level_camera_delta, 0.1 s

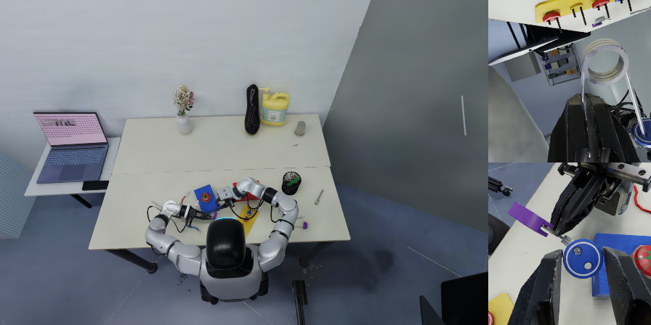R -125 1058 451, -75 60 -29, -43 -11 90, 25. L -171 1114 413, 94 30 -16, 26 -30 92, 2. Camera 1213, -1 84 54, 100 1 0

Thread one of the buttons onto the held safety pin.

R499501501501501500475 L500500500500500500498
